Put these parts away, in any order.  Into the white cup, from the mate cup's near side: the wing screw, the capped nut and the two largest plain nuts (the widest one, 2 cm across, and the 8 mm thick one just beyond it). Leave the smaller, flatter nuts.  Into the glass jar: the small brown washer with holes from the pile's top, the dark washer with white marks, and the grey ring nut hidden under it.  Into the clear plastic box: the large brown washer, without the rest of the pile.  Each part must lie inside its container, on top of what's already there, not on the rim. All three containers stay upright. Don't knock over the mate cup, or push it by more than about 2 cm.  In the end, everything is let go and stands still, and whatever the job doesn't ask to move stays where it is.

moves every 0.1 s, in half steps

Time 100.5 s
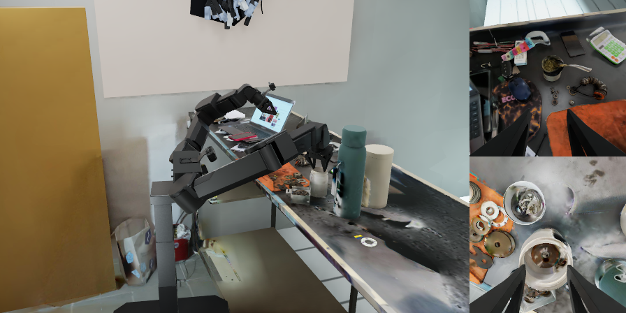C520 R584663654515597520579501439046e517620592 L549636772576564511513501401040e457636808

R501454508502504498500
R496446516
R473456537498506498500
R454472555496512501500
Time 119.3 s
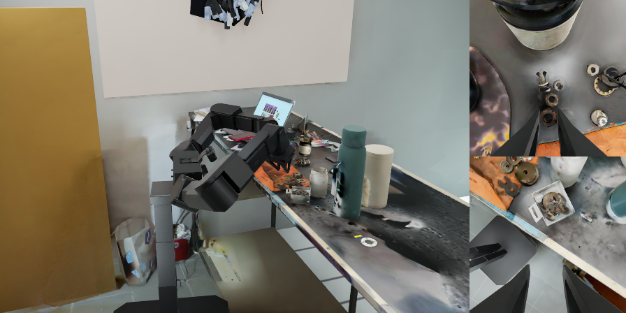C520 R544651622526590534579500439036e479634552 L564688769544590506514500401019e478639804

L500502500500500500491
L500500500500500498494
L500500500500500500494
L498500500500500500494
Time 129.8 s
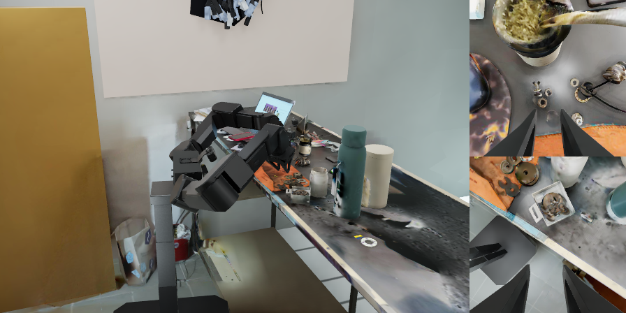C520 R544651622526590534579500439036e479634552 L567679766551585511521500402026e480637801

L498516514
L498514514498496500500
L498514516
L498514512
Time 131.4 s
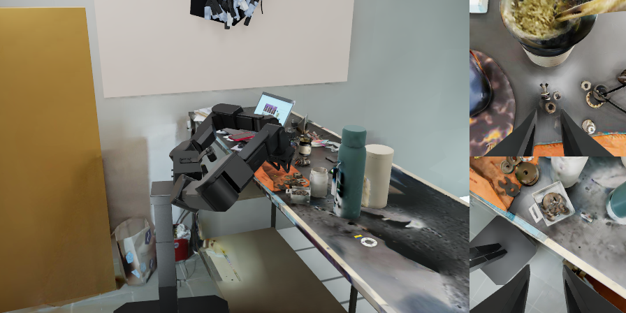C520 R544651622526590534579500439036e479634552 L567683769551585512523500403026e480639803

L504520499
L504518499
L504516499
L506516501
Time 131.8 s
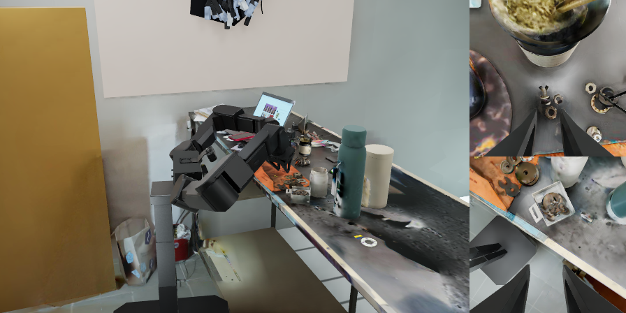C520 R544651622526590534579500439036e479634552 L568686769551585512523500403026e481641803

L504514501
L502512500
L502506500
L500506500
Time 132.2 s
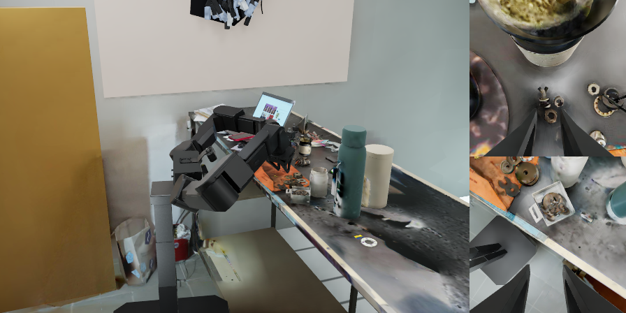C520 R544651622526590534579500439036e479634552 L568688769550586512523500403026e482642803

hold
hold
L500502500500498500482
L500500500500498500482
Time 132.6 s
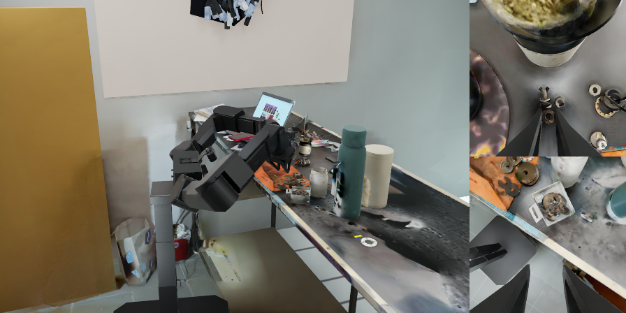C520 R544651622526590534579500439036e479634552 L568688770550586512524500403014e482642803

L500500498500500500493
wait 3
L500494498500500500504
L500488498
L495464493500504498500
L489442488500506498500
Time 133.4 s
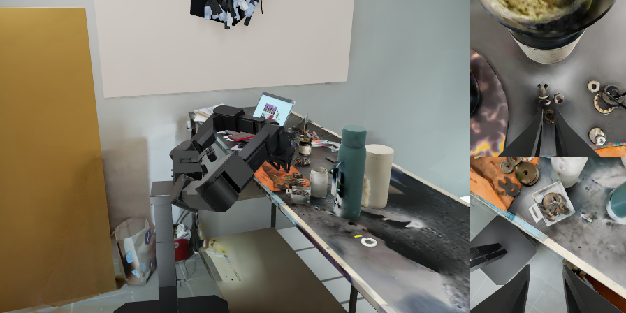C520 R544651622526590534579500439036e479634552 L567687769549587511522500403013e481641803

L492432469501510494500
L499436449501514492500
L506454428501520494500
L511462421501520494500
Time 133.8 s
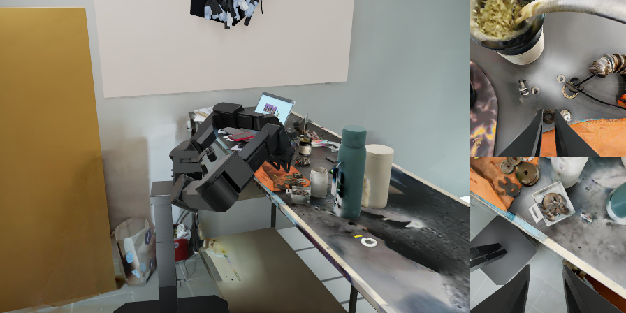C520 R544651623526590534579500439036e479634552 L567679760551586506513499401013e482637800

L514468423501516496500
L516474423501516496500
L520480424501514496500e544496470
L522482428501512496500e544500470
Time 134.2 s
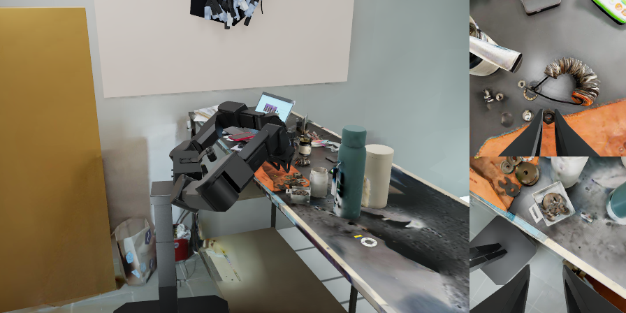C520 R544651622526590534579500439036e479634552 L570675744554584501502500400013e489635794

L522494426500514500500
L524490429498512500500
L525484431498510498500
L525486431498512498500
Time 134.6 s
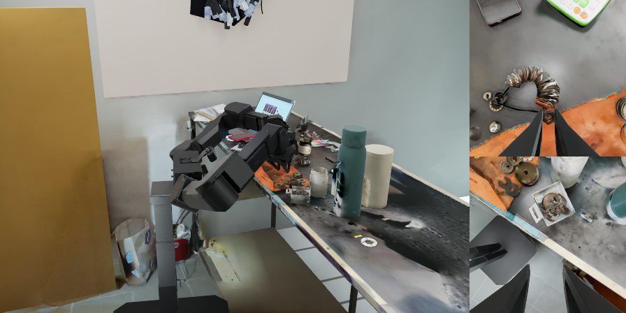C520 R544651622526590534579500439036e479634552 L573674730554584496492501400013e497634787

L525490431498512500500
L527490433498510500500
L527488431498510498500
L525486431498510498500
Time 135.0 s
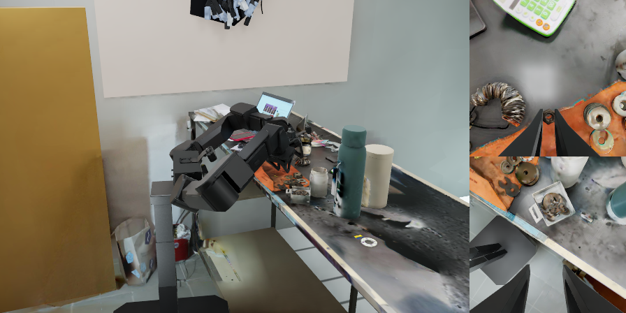C520 R544651622526590534579500439036e479634552 L576672716554584491482501402013e504633779

L525488431498510500500e540508455
L527488431498510500500e540510455
L528492429496512499500
L525488433498510500500
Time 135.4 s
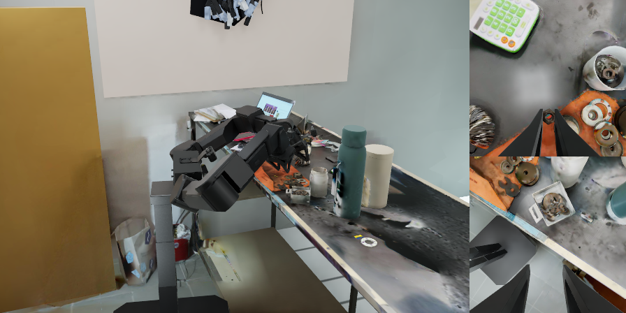C520 R544651622526590534579500439036e479634552 L580671701554583485473501404013e511634770

L527484433498508498500
L527486431498510498500
L525490431498510498500
L527492435498510500500
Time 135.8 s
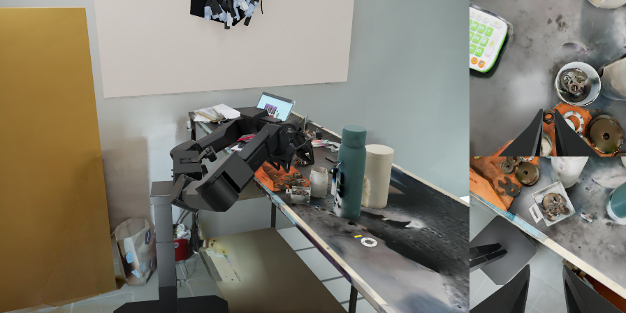C520 R544651622526590534579500439036e479634552 L583670687552583480463501407013e516633761

L521492461
L520494468498504500500
L521496466498506498500
L519498462498506498500
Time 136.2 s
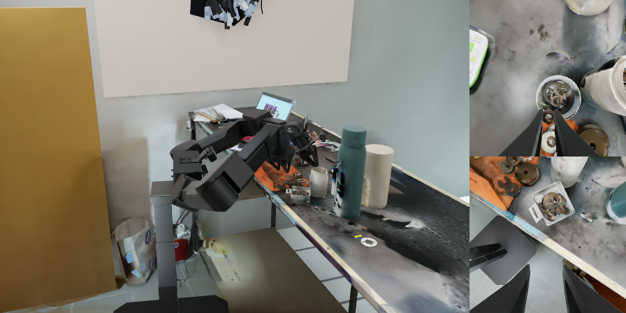C520 R544651622526590534579500439036e479634552 L586670679551583476458501409013e519634755

L514498470498506498500
L514502484e512514487
L515508492
L508516487498500502500
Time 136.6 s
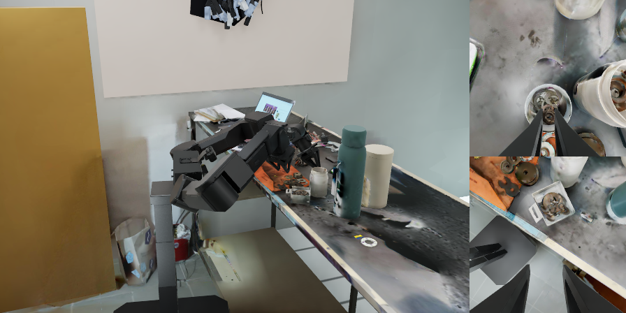C520 R544651622526590534579500439036e479634552 L587671675551582474455500411013e521636752

L508512487
L509508491500500500500
L509508491
L509510491500500500500
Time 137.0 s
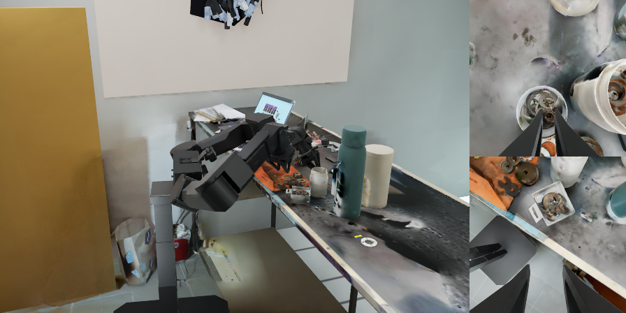C520 R544651622526590534579500439036e479634552 L587674673551582473454500411013e522638751

L509506493
L510502497
L510498501
L508498501
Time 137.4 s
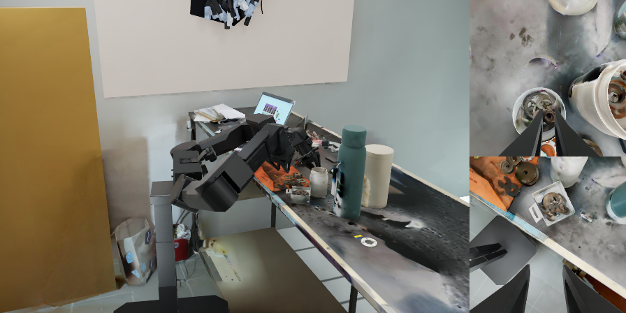C520 R544651622526590534579500439036e479634552 L587674673550582473453500412013e523638750

L508498501
L508498501
L506498499
hold
hold
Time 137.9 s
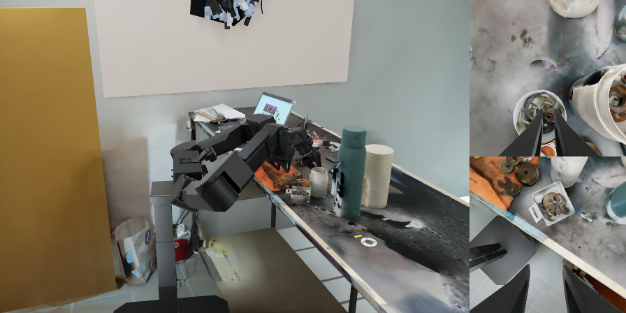C520 R544651622526590534579500439036e479634552 L588674673551582473454500411013e523638750

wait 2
L500506500
L498512500
L498516500
L498518502
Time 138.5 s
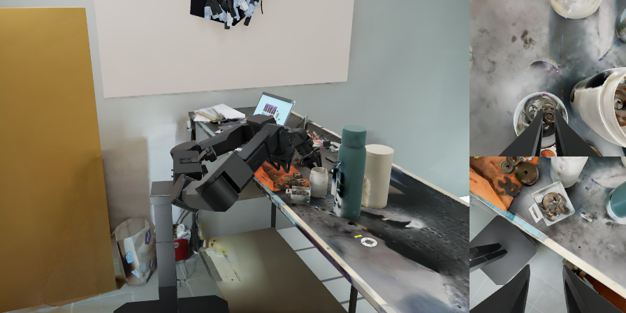C520 R544651622526590534579500439036e479634552 L589675673551582473454499411013e523639750

L498514502
L498512502
L496508501502502500514
L496508501502502500512
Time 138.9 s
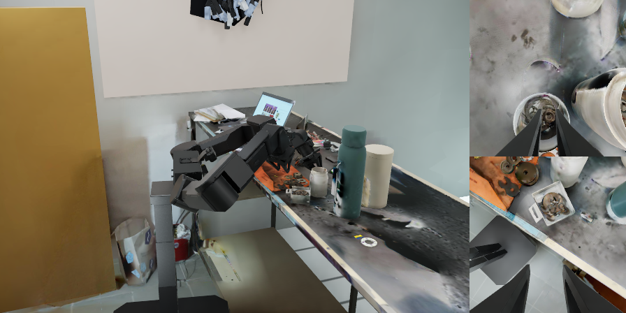C520 R544651622526590534579500439036e479634552 L589676673551582473455499411020e523640750

L496506501500502500508
L496506501
L494506499
L496502501
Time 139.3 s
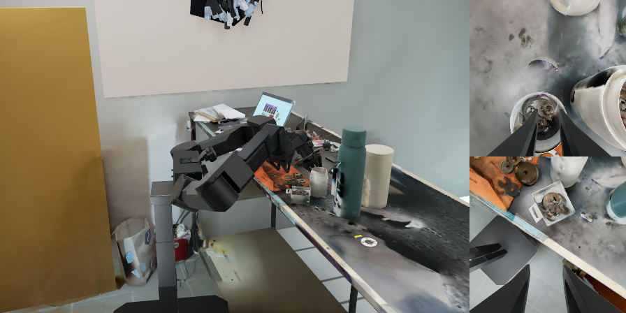C520 R544651622526590534579500439036e479634552 L589677672551582473454500411024e523640750

L499486504
L503470504
L505452511500496498495
L506440517499492496495
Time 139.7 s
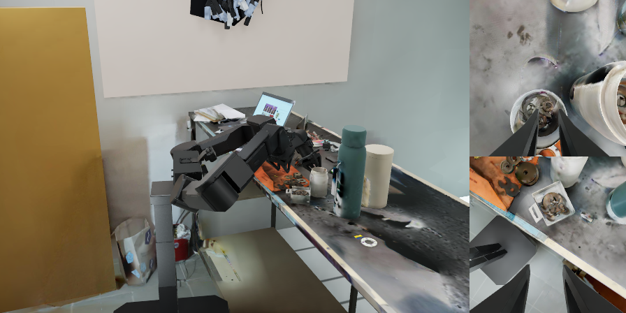C520 R544651622526590534579500439036e479634552 L588675673550583474453500412020e523639751

L497440540499486496500
L487454565498480498500
L482470578499482496500
L473480569499486496500e474494557
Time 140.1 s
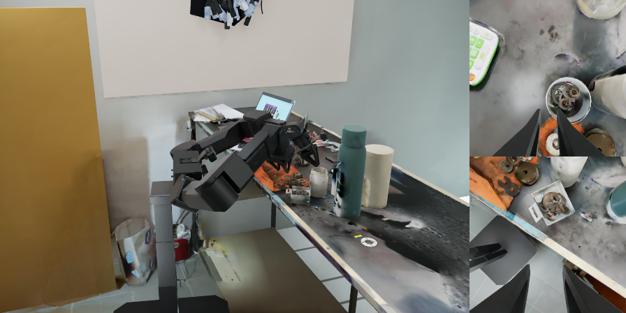C520 R544651622526590534579500439036e479634552 L586670685553582480466500406018e519636758

L470488563500488498500
L472492561501490496500
L473492565501490496500
L473490567501488496500
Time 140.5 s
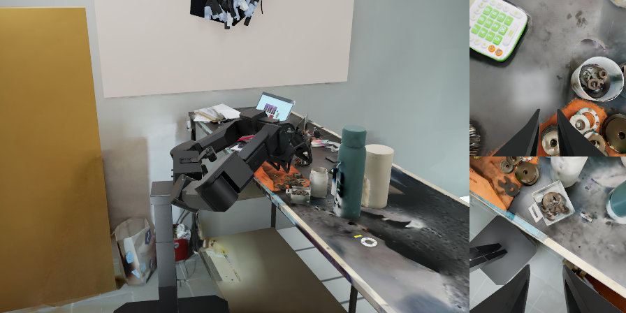C520 R544651622526590534579500439036e479634552 L582671699555582485474499403018e514637768

L475488567501488496500
L475488567501488496500
L477490570501486496500
L477490570503488496500
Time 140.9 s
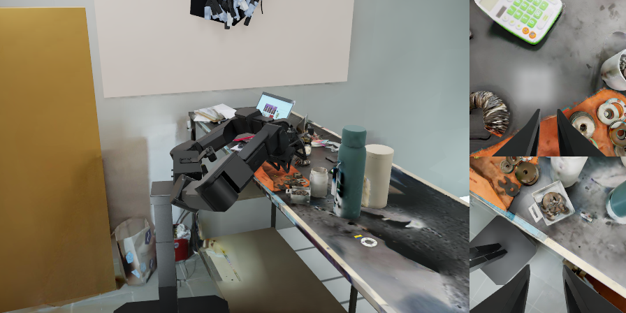C520 R544651622526590534579500439036e479634552 L578673713556582490484499401018e508637778

L477490570503488496500
L478488572501486496500
L480488572501486496500
L482490572501486496500
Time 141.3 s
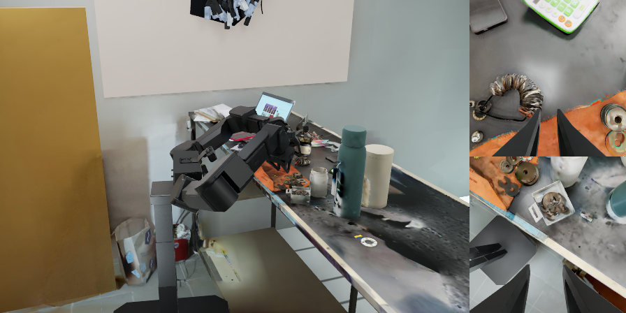C520 R544651622526590534579500439036e479634552 L574674727557582496494499400018e501638786

L485490571501486496500
L486490573501486496500
L486488573501486496500
L486488573501486496500
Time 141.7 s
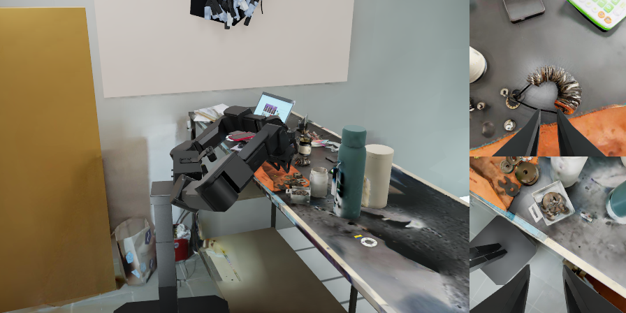C520 R544651622526590534579500439036e479634552 L572675741557582501503499400018e494640794

L486488573501486496500
L486490573500486498500
L486490573500484498500
L488490573501484496500
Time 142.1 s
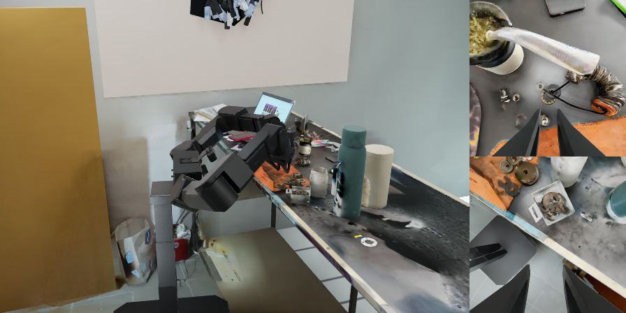C520 R544651622526590534579500439036e479634552 L570677756556582507513500401018e487642800

L494488546501490496500
L495490542501490496500
L497492540501488496500
L496492546501486496500
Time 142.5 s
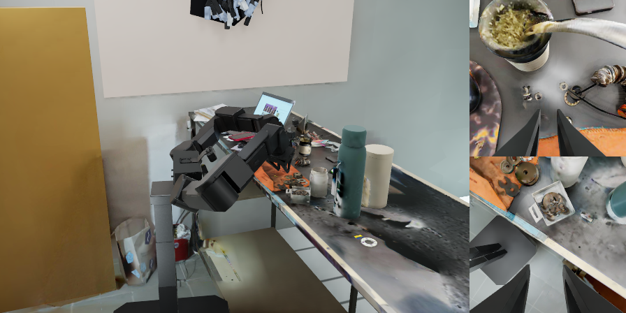C520 R544651622526590534579500439036e479634552 L568678764555582512520500402018e484643802

L498488534501490496500
L503492523501494496500
L506496519499496496500
L503502521e490494503
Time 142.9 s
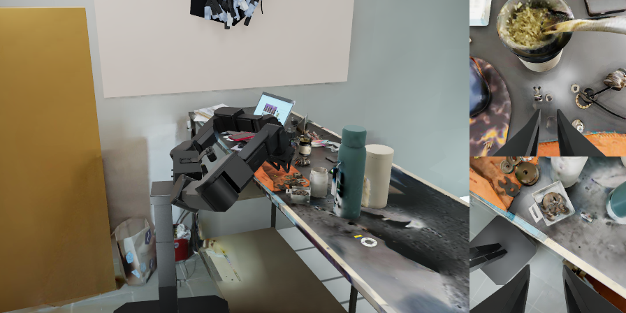C520 R544651622526590534579500439036e479634552 L568680767556582513523500403018e482643803

L503504521498494498500e492494503
L503502521500492498500
L508490517501494494500
L506496517
